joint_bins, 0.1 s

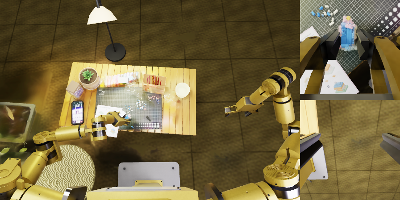R joints -62 36 95 -111 65 135 34, 378 -478 265, -1 -1 -100, 0 -100 1, 91. L joints 48 75 -16 -88 -30 73 -40, 421 130 60, 27 -25 -93, -69 -72 0, 25. Camera 71 -33 1379, 34 1 -94, -1 -100 -2

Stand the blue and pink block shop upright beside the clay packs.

128 128 128 128 128 128 128 255 127 128 127 125 127 131 127 0
